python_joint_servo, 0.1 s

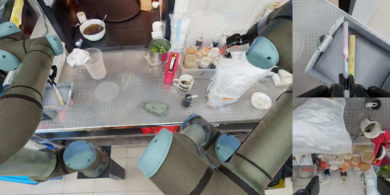R joints 45 -128 111 -96 -70 -40, 372 -368 420, 50 0 -87, 1 100 0, 88. L joints 103 -94 110 -98 -93 -20, 372 519 207, -12 -8 -99, -56 83 0, 9. Camera -140 19 920, 49 1 -87, -3 -100 -2
right.servo_j([0.780, -2.234, 1.941, -1.672, -1.219, -0.704])
right.gripper.move(0.088)
left.servo_j([1.800, -1.646, 1.914, -1.716, -1.631, -0.343])
left.gripper.move(0.009)

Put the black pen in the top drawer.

left.servo_j([1.800, -1.633, 1.947, -1.760, -1.631, -0.343])
left.gripper.move(0.000)
